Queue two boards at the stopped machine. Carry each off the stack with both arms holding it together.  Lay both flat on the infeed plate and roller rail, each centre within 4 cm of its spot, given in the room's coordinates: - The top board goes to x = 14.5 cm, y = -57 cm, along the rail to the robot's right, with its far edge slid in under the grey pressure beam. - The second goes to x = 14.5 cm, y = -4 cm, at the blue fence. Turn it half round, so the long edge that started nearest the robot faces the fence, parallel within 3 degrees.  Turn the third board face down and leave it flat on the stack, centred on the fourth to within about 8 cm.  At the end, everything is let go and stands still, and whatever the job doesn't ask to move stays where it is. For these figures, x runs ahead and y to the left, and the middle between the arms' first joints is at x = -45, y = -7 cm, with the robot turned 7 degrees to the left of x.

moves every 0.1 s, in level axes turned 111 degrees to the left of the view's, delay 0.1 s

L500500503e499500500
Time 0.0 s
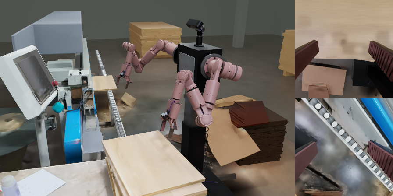C552 R610629345499595530576482562081e641599297 L387629344498596527600501505082e366602297

R502500500 L501503510501500499500e497499499
R502499500 L501505520502500498500e494498498
R502499500 L499506530503500497500e492496499
L495507539504500497500e491495499
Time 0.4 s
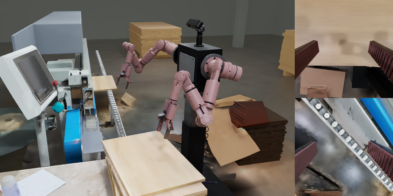C552 R610629345499595530576482562081e641599297 L388629351501595530600498503082e364601298

L489507546505500498500e490494499
L483507551507500498500e489493499
L476506553508499499500e488493498
L469506553509499501500e488493498
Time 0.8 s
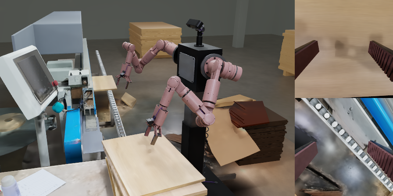C552 R610629345499595530576482562081e641599297 L384632372504592538600494502082e360598297

L463504551510499502500e489493498
L460503545509498502500e490494498
L460502538508498503500e491494498
L463501530507499503500e492495498
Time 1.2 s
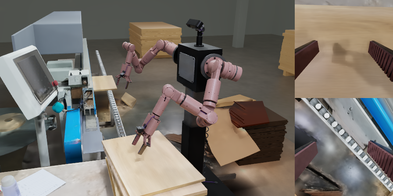C552 R610629345499595530576482562081e641599297 L369633393502586551600497502082e356596297

L470501521505499503500e494496498
L481501512503499502500e496498499
L492501504e498499499
L497501500
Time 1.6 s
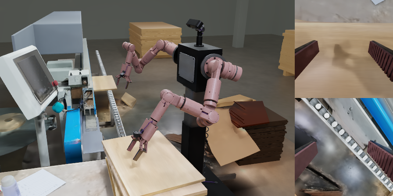C552 R610629345499595530576482562081e641599297 L360633401499582557600500503082e354594297

L498502499
L498502499
L498501500
L499501500
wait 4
L500501503e501499502
L501503510e503496507
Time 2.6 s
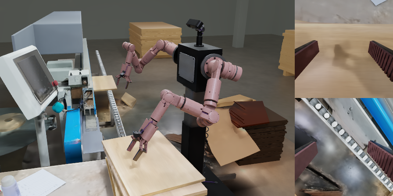C552 R610629345499595530576482562081e641599297 L359633402498582557600500503082e354594297

L502506517499500499500e506493512
L503506525e509489518
L503506530e511486520
L502507531500501499500e512484521
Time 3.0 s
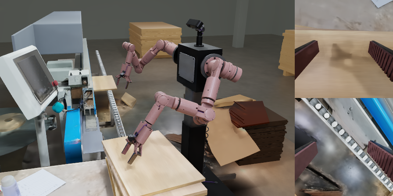C552 R610629345499595530576482562081e641599297 L359635410498582557600499504082e357590302

L501506530e512482522
L499503528e512481521
L498501525501499501500e511481518
L497500521e509483515
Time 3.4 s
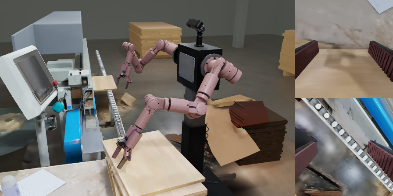C552 R610629345499595530576482562081e641599297 L358638422499582557600499503082e362583311

L497500515e508486512
L498498508e505491507
L500499503e501497502
hold
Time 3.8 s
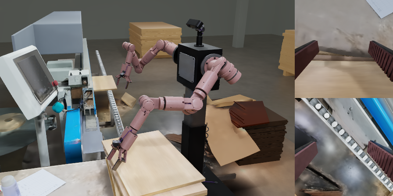C552 R610629345499595530576482562081e641599296 L357638427498582557600499504082e364578315

hold
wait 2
R494501498503496499500 L500505500
R489502497505492498500 L500510500
R490502497504493498500 L499509499
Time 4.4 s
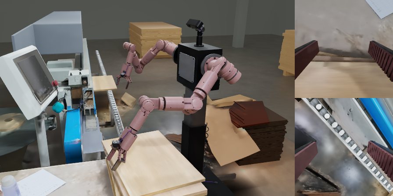C552 R608629345499595532574479564081e642600296 L357639428499582558600499504082e364578315

R490502497505493498500e515494494 L500510499
R487502497506491498500e518493492 L500511499
R492502496504492497500 L500510499
R491502496505493498495 L500510499
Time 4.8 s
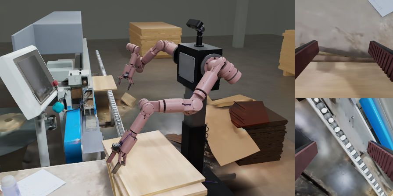C552 R604630344497592539565472570081e645599293 L358643428499582558600499504082e365579315

R488502496506491498495 L500511499
R491502497504493498500e509496496 L500510499
R490502497504493498500e510494497 L500505493
R489502496506492497500 L499501488500499501500
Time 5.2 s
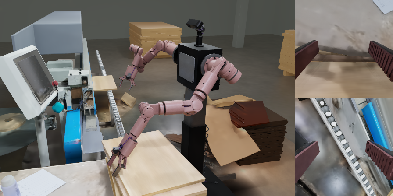C552 R599630343495589546556465575077e648599290 L358647427499582558600499504082e365581314

R488502496506491497500 L498501486
R491501497504493498500 L499501489
R491502497504494498500e546428515 L499501489
R490502496506492497500e552384524 L499502487
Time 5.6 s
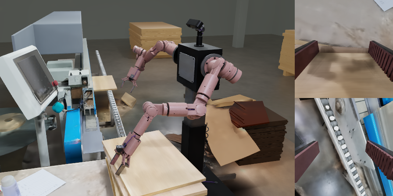C552 R593631341491585551547458578077e652594289 L358646423498581558600500504082e363586309

R496504492506490494500e531401519 L499502485500499500500
R500503493505493496500e514438510 L499502489
R497502495506492497494e504460507 L498503488
R491501497506491497494 L498502486499499500500
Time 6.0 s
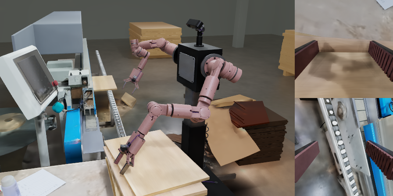C552 R590632340489582557536450579077e663565297 L357646418497581559600500505082e360590305

R487501496506490497495 L498502485499498500500
R490500497504493498500 L499502489
R490500497504494498500 L499503489
R487501497506492498500 L499502486500499500500
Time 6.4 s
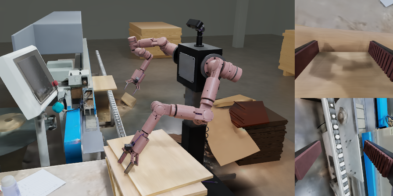C552 R586633338485578561525443578072e661559300 L357645413496581559600500507082e359593301

R485501496506490498500 L498502485500498500500
R490501496504493498500 L498503489
R491502497504494498500 L499502489
R487502497506491498500 L499502486499499500500
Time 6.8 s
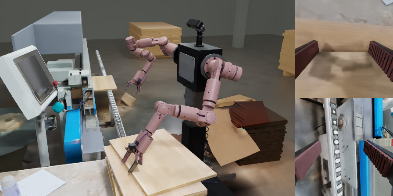C552 R581633337480573565514436576072e657559304 L356645408495581559600499509082e358597297

R486502495506490498500 L498502485499498500500
R490502495503494498500 L498502489
R492502497503495498494 L499497496
R490501497504493498494 L500490500
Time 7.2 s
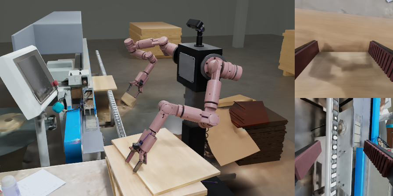C552 R577634336475569568504430572071e654561306 L356645404494581558599499511082e357598294

R491502496504493498495e493502505 L500487502
R491502497504494499500e492502506 L500486503
R491501497504494499500 L499488503
R491502496504494498500 L500488500
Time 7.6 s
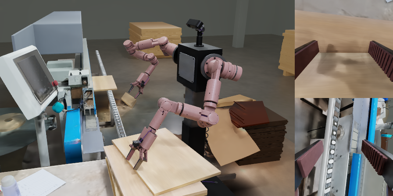C552 R572634334469565570495426567066e652563307 L356642403494582557599499511082e356597296

R491502496503494498500 L501487497
R491501497503494499500 L501488496
R493501498504495499500 L501489496
R494502497503496498500e491500507 L500490497
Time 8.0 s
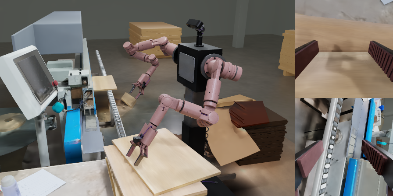C552 R569634333464562570488422562066e651565308 L356637402494582557599500510082e355595296

R494502497502496499500e490497509 L500492498
R492500498503495499500 L500493498
R493501498503495498500 L500494498
R493501498503495499500 L500494498
